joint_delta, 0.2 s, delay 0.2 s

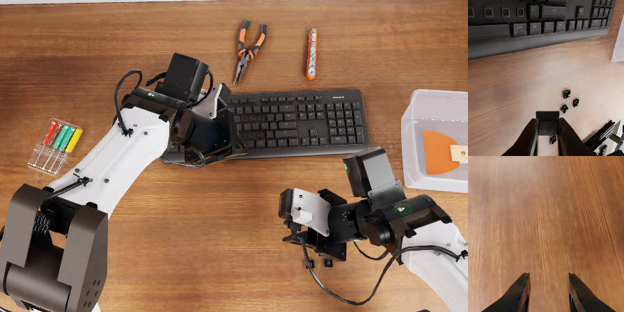R joints 18 69 36 -37 -39 -55, 192 -75 110, 6 68 -73, 99 -15 -7, 27. L joints -23 106 76 -41 36 -30, 340 6 121, 1 -65 -76, 3 -76 65, 14. Camera 27 35 897, 36 -2 -93, -3 -100 1

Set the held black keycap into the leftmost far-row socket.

R577519539441717558499 L453657742356293500497
